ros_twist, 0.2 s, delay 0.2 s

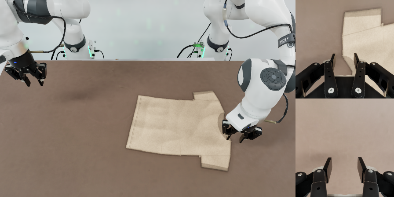R 466 -444 204, 0 0 -100, 4 -100 -1, 46. L 651 324 79, 2 1 -100, -28 -96 -1, 47. Camera 1050 -41 877, -60 3 -80, 3 100 2

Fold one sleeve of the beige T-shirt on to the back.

right_twist: {linear: {x: 0.000, y: 0.000, z: 0.000}, angular: {x: 0.00, y: 0.00, z: 0.00}}
right_gripper: {position: 0.046}
left_twist: {linear: {x: -0.121, y: -0.023, z: -0.014}, angular: {x: 0.04, y: -0.06, z: -0.53}}
left_gripper: {position: 0.046}
